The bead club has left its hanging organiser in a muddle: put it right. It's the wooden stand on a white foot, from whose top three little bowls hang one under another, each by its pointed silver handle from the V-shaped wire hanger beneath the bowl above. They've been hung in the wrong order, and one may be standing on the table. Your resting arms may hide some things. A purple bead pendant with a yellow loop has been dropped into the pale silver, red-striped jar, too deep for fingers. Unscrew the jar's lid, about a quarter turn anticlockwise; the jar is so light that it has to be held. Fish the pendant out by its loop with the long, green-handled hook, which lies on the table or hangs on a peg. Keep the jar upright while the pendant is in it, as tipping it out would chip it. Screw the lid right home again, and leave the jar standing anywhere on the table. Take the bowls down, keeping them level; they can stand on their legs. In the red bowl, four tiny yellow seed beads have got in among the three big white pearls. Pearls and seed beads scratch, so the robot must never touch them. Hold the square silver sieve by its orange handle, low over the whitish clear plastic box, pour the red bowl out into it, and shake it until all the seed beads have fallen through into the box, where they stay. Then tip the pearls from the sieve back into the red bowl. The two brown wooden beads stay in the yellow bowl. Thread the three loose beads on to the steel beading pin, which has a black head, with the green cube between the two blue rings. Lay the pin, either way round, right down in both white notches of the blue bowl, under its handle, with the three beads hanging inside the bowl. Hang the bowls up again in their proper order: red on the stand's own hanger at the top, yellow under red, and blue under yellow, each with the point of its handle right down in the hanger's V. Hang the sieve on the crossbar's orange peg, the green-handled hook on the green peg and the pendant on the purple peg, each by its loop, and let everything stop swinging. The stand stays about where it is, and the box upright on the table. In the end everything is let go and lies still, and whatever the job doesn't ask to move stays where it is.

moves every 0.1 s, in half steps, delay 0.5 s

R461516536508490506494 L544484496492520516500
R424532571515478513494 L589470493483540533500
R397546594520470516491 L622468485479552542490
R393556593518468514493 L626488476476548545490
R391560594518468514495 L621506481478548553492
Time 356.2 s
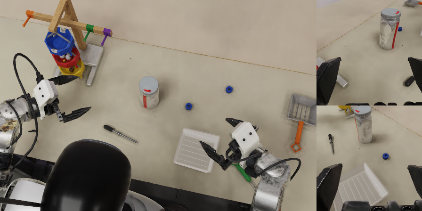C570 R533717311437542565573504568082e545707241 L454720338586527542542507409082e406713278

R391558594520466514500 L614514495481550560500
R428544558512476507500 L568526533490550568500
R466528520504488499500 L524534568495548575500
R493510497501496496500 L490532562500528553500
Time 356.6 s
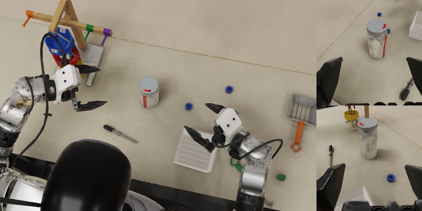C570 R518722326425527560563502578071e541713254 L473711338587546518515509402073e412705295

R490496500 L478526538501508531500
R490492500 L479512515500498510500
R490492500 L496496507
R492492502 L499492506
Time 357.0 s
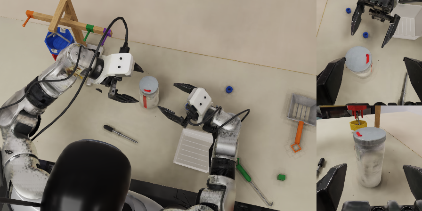C570 R506730338416518552553499585070e533717268 L491710340567573487478503402071e428691313

R496494501 L501490506
R498496500 L501490506
L501494504
hold
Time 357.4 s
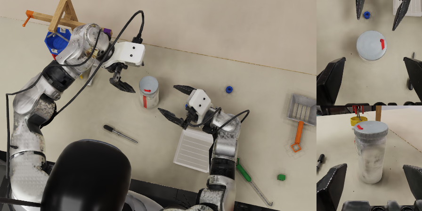C570 R505730337416519551552499586070e533717268 L488714344557581484474499403071e436685316

hold
hold
R480506511500492500500 L514516499502510500500
R460512522500484500500 L526536496502520500500
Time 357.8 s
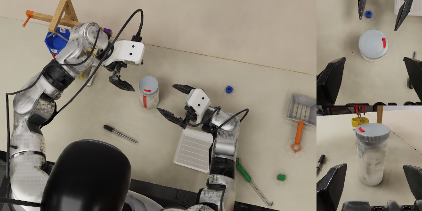C570 R505729337416519551551498586070e532717270 L488714345557581485474500403071e436685316

R451520528498482500500 L532550495500524500500
R452528524495482497500 L527554494500522502500
R461526518495486497500 L519546493500518502500
R468522512497488497500 L515538494500514502500
R484518504497494497500 L505526497499508502500
R494512499 L500516498
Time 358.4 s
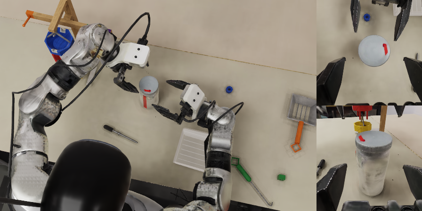C570 R499729341412516545545497589070e530715275 L493717344556580480465501406071e440686316

R497508497 L496506501
R498506499
R500506498
R500508498
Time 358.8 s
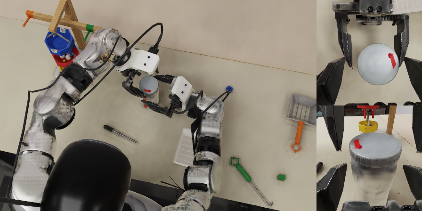C570 R493731344409517538538498592070e526713281 L497724342554581475457501410071e446688316

hold
hold
hold
hold
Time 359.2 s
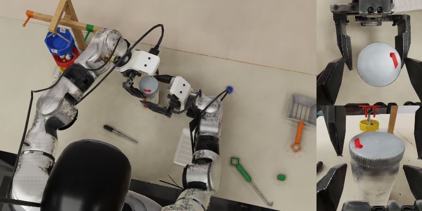C570 R493732344409518538538498592070e525712282 L496724343553581475457501410071e447689315

hold
R500498500500500500460 L500500500500500500460
R500498500500500502460 L500500500500500500460
R500498500500500500460 L500500500500500500460
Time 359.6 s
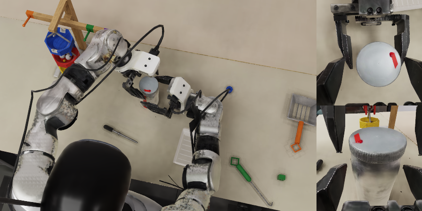C570 R493733344409519538538498592070e525712282 L496725343553581475456501410071e447689315

R500500500500500500460 L500500500500500500460
R500500500500500500460 L500500500500500500460
R500500500500500500460 L500500500500500500460
hold
hold
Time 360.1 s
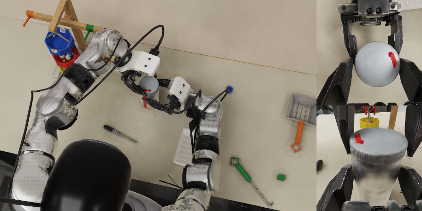C570 R493733344409519538538498592050e525712282 L496725342553581475456500410050e447688315

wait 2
R500498500500518502490 L500500500500480498490
R500498502500538502490 L500500502500458498490
R500496502500552502490 L500498502500442498490
R501496504498554500490 L499498504500436498490
R501496504498554500490 L499498504498436499490
R501496504500554500490 L497498505498436499490
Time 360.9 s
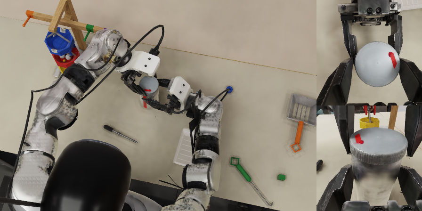C570 R493733344410518540540498592050e525714279 L496725342553581476457501410050e445689315

R503496503500556500490 L497498505498436499490
R504496501500556500490 L497498503498436499490
R502496501500536500490 L494498501498458499490
R500496500501516498490 L492498500498480499490
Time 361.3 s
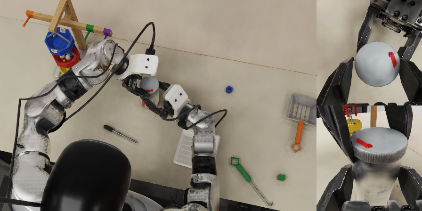C570 R493733344427518566567498574050e524721268 L496725343558581496490502401050e439693315

L494494499498494499490
L496488499
L496484499
R500504498 L498480499
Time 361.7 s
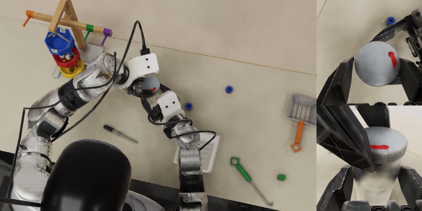C570 R494732345451518585587500550050e520726261 L497724344557581516524502403050e440697314

R500504498 L496486501
R500504498 L496492501
L496496501
L496496501
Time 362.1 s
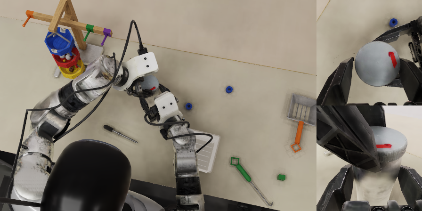C570 R494732345452517586587499549050e519726260 L496723344556581517526501404050e440697313

L496496501
hold
hold
hold
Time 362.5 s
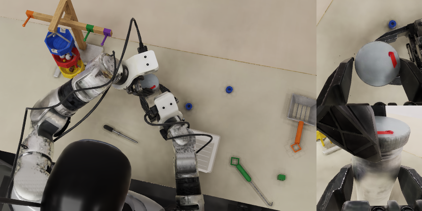C570 R494732345452518586587498549050e519726260 L496721344556581516526501404050e441696314

hold
hold
L489486488488508511490
L476472477476516522490
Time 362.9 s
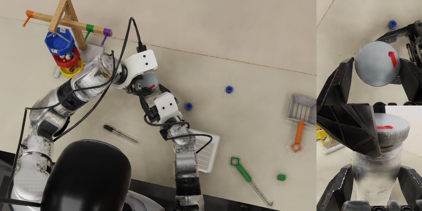C570 R494732345452518586587498549050e519726259 L496721344557581517527501404050e440694314

L461482450457522537490
L455506422441524545490
L468518442456516533490
L479516474477504518490
L491512496493498506490
L496504501
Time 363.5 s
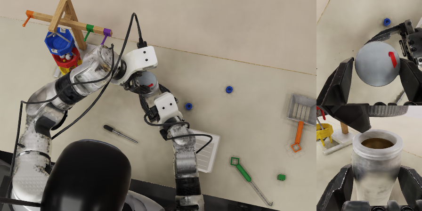C570 R494732345452517586587498549050e519726259 L493715341550587504519494402050e441687316

L497502503
L497502503
hold
hold
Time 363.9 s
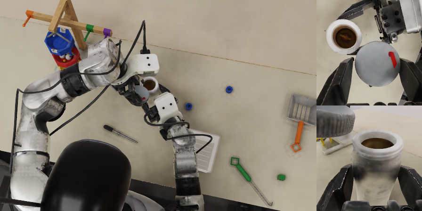C570 R494732345452517586587498549050e519726259 L490717333537592484513478403050e442680316

hold
hold
R500500500500500500520
R500500500500500500520
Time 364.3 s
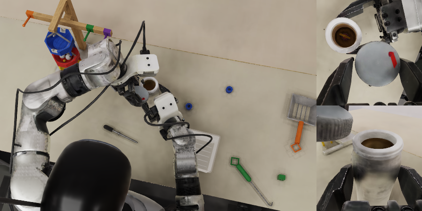C570 R494732345452517586587498549050e519726259 L489717333537592484514478403050e442680316

R500500500500500500518
hold
hold
hold
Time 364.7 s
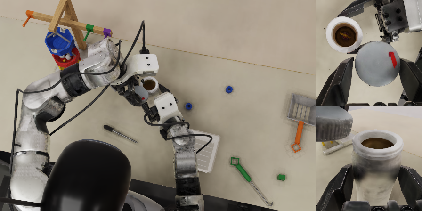C570 R494732345452517586587498549051e519726259 L489717333536592484514478404050e442680316

hold
R519494467
R538488435498498500500
R550480433490498494500
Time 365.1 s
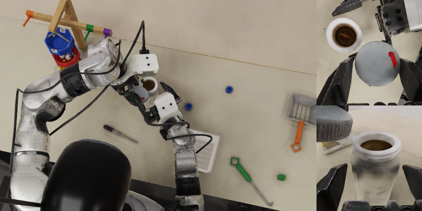C570 R494732345452517586587498549069e520726258 L489717333536592484514478404050e442680316

R548472452486496493500
R548480460479496489500
R552488459475496490500
R582490448456494478500
R611492439439492467500
R631490430424494458483
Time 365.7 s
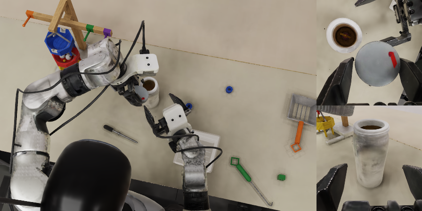C570 R501731335453524585587496549069e525725251 L489717333537592484514478404050e442680316

R630492424420496459483
R629498420419498455477
R625504419419500455485
R614514415419502453488
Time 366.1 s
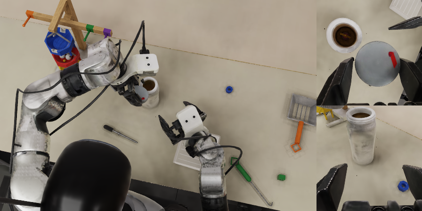C570 R515729327455550574584495554069e536716251 L489717333537592484514478404050e442680316

R611522414422504449495
R599544398423510442500
R590560386424514438500
R561544420451512456500
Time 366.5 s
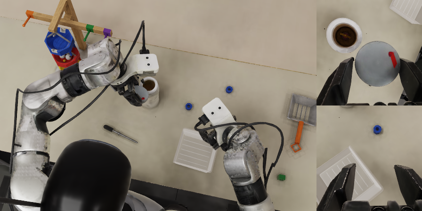C570 R536727314472588539579497562041e551695257 L489717333537592484514478404050e442680316

R536516463478508476500
R519498493498506492500
R512492507505506495500
R513490509507506496500
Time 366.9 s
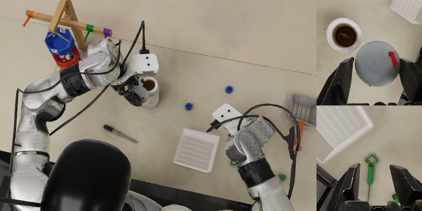C570 R551734298503600494578501563037e553682261 L489717333537592484514478404050e442680316

R513490509507506496500
R510490508505504497500
R507496504
R505498503
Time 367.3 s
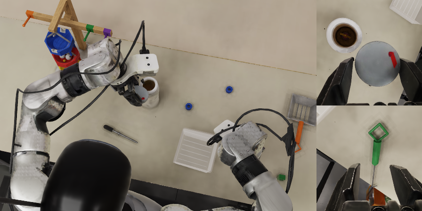C570 R554737292511598483579502562037e553682263 L489717333537592484514478404050e442680316

hold
hold
hold
R504530491500504500500 L485496508509490486490
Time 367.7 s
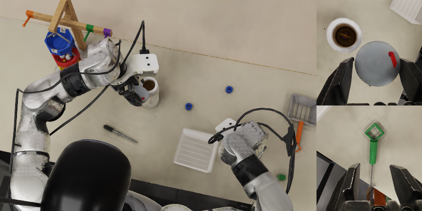C570 R555736293512598485580500560037e553682262 L489717333537592484514478404050e442680316

R508560482500508500500 L468492514516480472490
R506568482500506502500 L477488508514484474490
R503554493 L498482500510496483490
R500528500 L508486498505502495490
R498514500 L503498497
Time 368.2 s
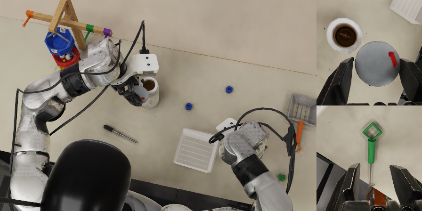C570 R555737293513598485580499560037e553683262 L488717334538591486516478404050e440681316

R496504499
R495504497
R493504497
R493504497
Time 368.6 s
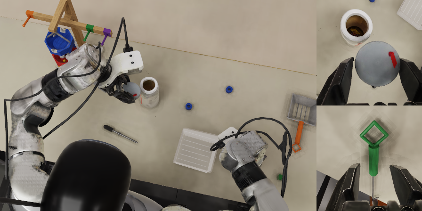C570 R557747290513598484582498557037e552688260 L485716335548587495521482404050e434686315

R495504497
R497502497
hold
hold
hold
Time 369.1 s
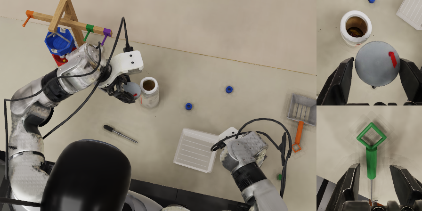C570 R557747291512598485582498557037e552689260 L485716335548587495521482404050e434686315

R500500500502500500463
R500500500502500500463
R500500500500500500477
R500498502500500500489
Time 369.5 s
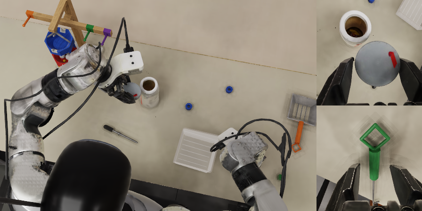C570 R557748290512598485582499557037e552689260 L485716335548587495521482404050e434686315

R500498500500500500489
R500500500500500500489
hold
hold
